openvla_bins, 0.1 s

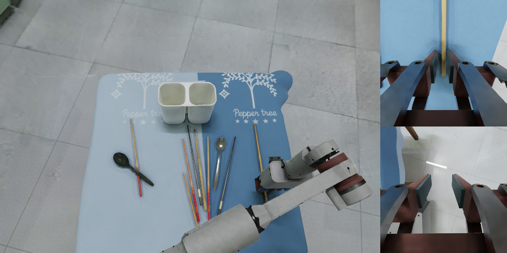R 516 200 574, -7 13 99, 100 -3 7, 34. L 201 166 699, -3 40 91, 100 -2 4, 14. Camera 718, 3 -40 -92

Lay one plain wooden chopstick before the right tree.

107 125 129 122 117 132 97 123 125 121 128 129 128 66
